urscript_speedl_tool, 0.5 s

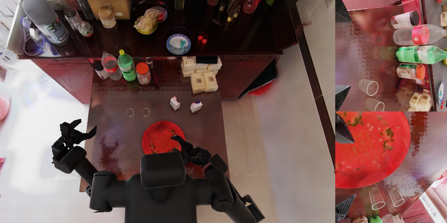R 40 1232 196, -66 60 45, -12 -67 73, 87. L -456 1125 302, 33 58 74, 92 -3 -39, 103. Camera 1357, 1 95 32, 100 -1 0

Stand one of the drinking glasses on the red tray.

speedl(in_tool([-0.015, 0.101, 0.089, 0.19, 0.19, 0.34]), a=5) # right
rq_move(37) # right
speedl(in_tool([0.000, 0.000, 0.000, 0.00, 0.00, 0.00]), a=5) # left
rq_move(0) # left
